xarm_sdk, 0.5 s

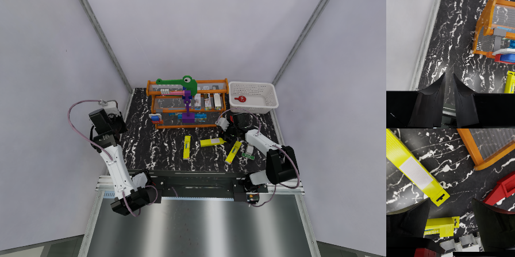R 310 -183 77, 41 42 -81, 86 -48 18, 78. L 246 402 297, 80 19 -57, 23 -97 0, 14. Camera -152 17 975, 49 2 -87, 3 -100 -1
right.set_servo_cartesian([310.3, -183.5, 76.9, 167.2, -34.0, 68.3])
right.set_gripper_position(781)
left.set_servo_cartesian([246.2, 402.2, 296.9, 179.5, -55.3, 13.6])
left.set_gripper_position(145)

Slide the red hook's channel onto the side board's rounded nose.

right.set_servo_cartesian([352.0, -213.9, 88.8, 158.6, -52.3, 51.8])
right.set_gripper_position(779)
left.set_servo_cartesian([246.2, 402.2, 296.9, 179.5, -55.4, 13.5])
left.set_gripper_position(140)
